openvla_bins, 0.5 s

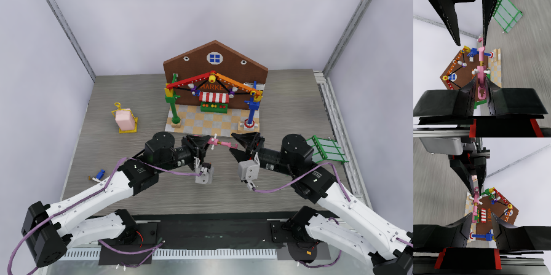R 81 19 773, -91 -23 34, 5 -88 -47, 47. L 3 13 818, 87 -24 43, -3 85 52, 20. Camera 966, -2 -50 -87

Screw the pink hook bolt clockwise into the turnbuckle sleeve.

127 124 129 58 116 148 139 128 128 128 128 128 128 0
